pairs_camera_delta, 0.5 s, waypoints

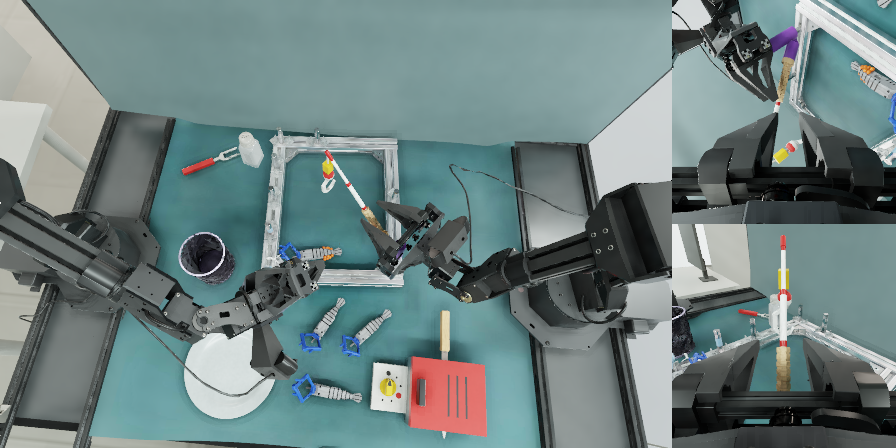R 71 -19 699, -76 -61 21, 65 -71 27, 43. L -38 76 618, 67 -25 70, -64 29 71, 19. Camera 802, 1 -36 -93

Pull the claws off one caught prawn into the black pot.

R: position x=+22 y=+18 z=-6 grip=+1 | L: position x=-1 y=+3 z=+4 rotation rx=+0.4 ry=-0.4 rz=-0.1 grip=+1
